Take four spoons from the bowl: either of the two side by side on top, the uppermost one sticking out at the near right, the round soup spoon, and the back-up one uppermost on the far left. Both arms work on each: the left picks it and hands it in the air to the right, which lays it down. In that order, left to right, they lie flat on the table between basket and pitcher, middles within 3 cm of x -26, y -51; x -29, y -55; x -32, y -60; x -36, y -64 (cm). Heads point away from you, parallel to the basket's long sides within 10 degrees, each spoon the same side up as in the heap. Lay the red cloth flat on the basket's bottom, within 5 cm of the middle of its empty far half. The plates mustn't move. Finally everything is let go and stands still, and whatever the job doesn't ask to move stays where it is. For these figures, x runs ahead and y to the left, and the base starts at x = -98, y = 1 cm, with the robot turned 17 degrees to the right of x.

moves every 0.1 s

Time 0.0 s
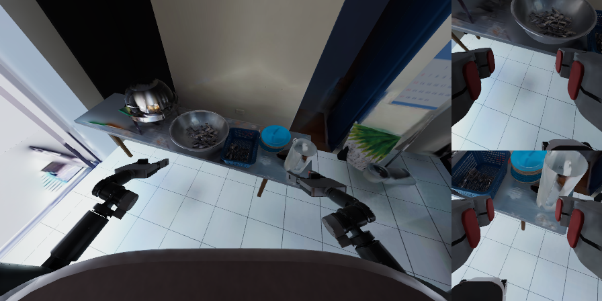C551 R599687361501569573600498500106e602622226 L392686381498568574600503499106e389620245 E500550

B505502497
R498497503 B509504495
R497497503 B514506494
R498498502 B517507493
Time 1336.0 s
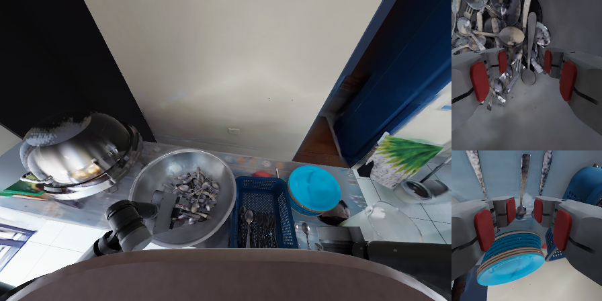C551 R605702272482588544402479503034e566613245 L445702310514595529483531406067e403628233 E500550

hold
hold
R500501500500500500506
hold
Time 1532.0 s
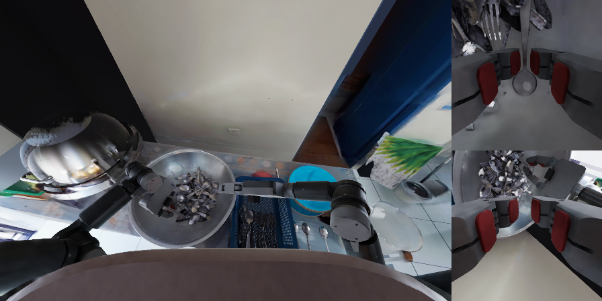C551 R497653318428562531432430480030e587626241 L424723318506600497460500408022e399617264 E500550

L498500501
L498500501
L498500501500500500505
L498500501
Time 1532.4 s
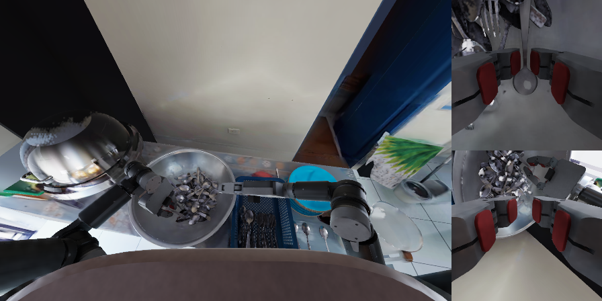C551 R497653318428562531432430480033e587626241 L423723318506600497460500408021e399617264 E500550

L498500502
L497500502
L497500501
R500500500500500500505 L498500501
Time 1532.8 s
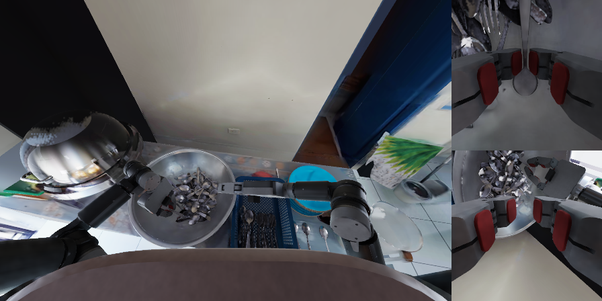C551 R497653318428562531432430480034e587626241 L422723319506600497460500408020e398617264 E500550

L498500501
L498500501500500500505
R500500500500501500506 L497500501
L497500502
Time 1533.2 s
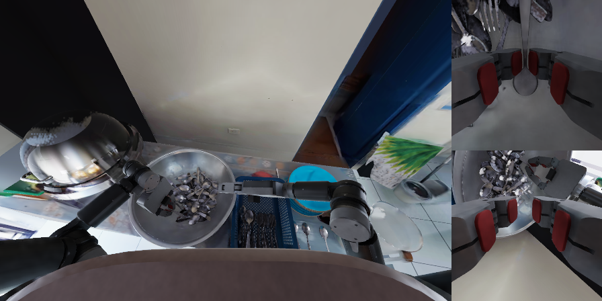C551 R497653319428562531431430480031e587626241 L422723319506600497460500408019e398617265 E500550

L498501502
R501500500500500500507 L498500501500500500505
L498500500
L498500501
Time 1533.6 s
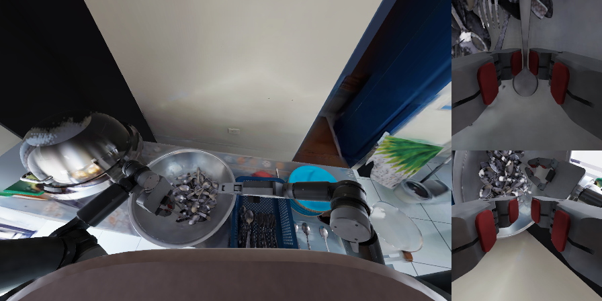C551 R497653318428562531432430481031e587626241 L421723319506600497460500408019e398617265 E500550

R500500500500500500506 L498500501
L497500502500499500505
L497500501
R500501500500500500505 L498500501
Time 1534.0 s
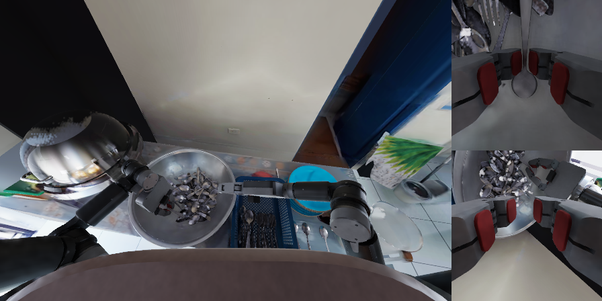C551 R497653318428562531431430481035e587626241 L420723320506600497461500408020e397617265 E500550

L498500501
L498500501
L497500501
L497500501
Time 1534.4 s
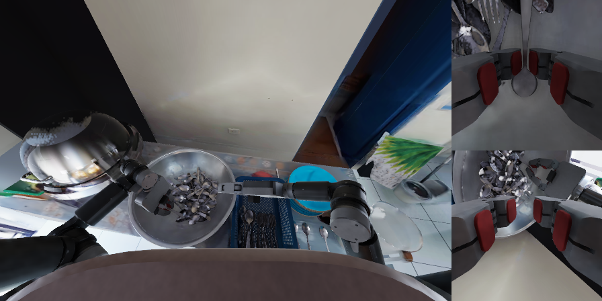C551 R497653318428562531432430481031e587626241 L419723320506600497461500408020e397616265 E500550

L497500501
L498500501
L498500501
L498500502500499500500
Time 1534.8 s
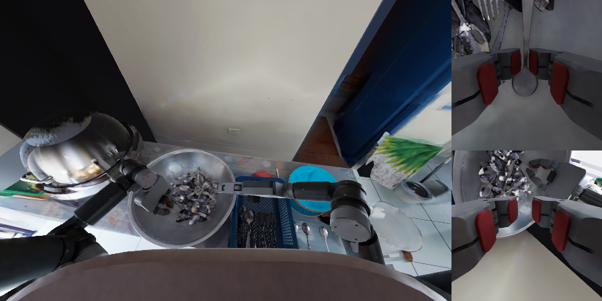C551 R497653318428562531432430481029e587626241 L418723320506600497461500408021e396616265 E500550

L498501501
L497500501500499500500
L497500501
L498500501
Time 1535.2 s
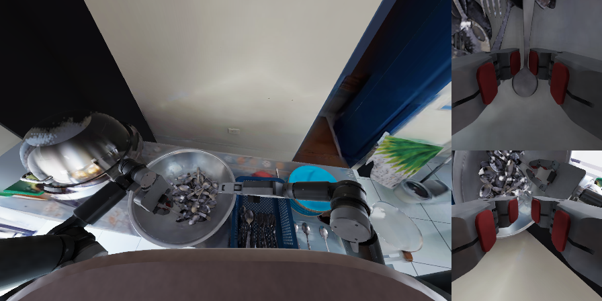C551 R497653318428562531432430481031e587626241 L418723321507600498462500407021e396616266 E500550

R500500500500500500507 L498500501500498500500
L497500501
L497500500500498500500
R500500500500500500506 L497500501
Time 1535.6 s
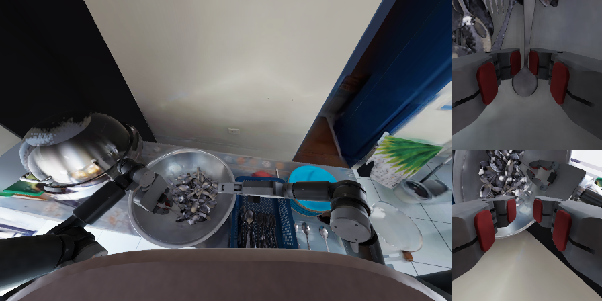C551 R497653318428562531432430481034e587626241 L417722322507600498465501406022e396616266 E500550

L497500501500498500500
L500500500500500500500
R500500500500500500505 L500500500
hold
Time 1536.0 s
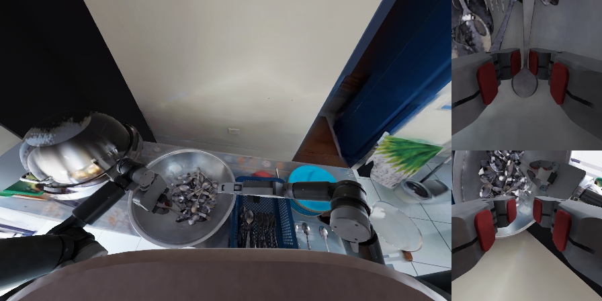C551 R497653318428562531432430481031e587626241 L416722322507600498466501406021e396616266 E500550

hold
hold
hold
hold
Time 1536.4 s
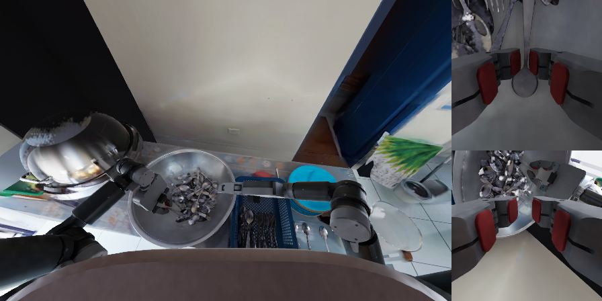C551 R497653318428562531432430481030e587626241 L416722322507600498466501406022e396616266 E500550

hold
R501500500500500500506
hold
hold
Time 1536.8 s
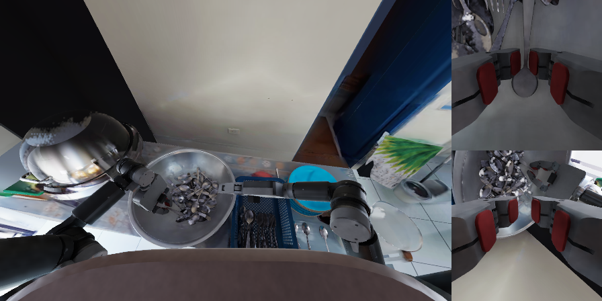C551 R497653318428562531432430481028e587626241 L416722322507600498466501406022e396616266 E500550

R500500500500500500505
hold
hold
hold
